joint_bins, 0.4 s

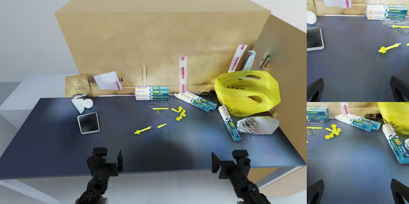R joints 32 -4 -2 127 -4 -26 1, 440 -242 131, 93 2 -35, 2 -100 1, 89. L joints -31 3 2 -125 5 25 0, 449 240 124, 94 -1 -35, 0 -100 3, 89. Torso joints -310. Base. Camera 159 60 742, 69 0 -72, 0 -100 1

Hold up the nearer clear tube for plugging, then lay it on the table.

128 128 128 128 128 128 128 253 128 128 128 128 128 128 128 251 128 143 126 128
